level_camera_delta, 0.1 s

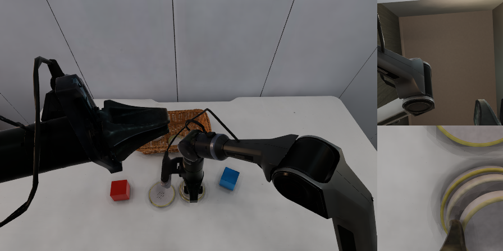R 12 645 288, 1 100 -1, -1 1 100, 59. L -41 198 172, 96 -2 26, -1 -100 -4, 14. Camera 688, 0 77 64, 100 0 0

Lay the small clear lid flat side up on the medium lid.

R502504500500500500489 L500500500500500500501
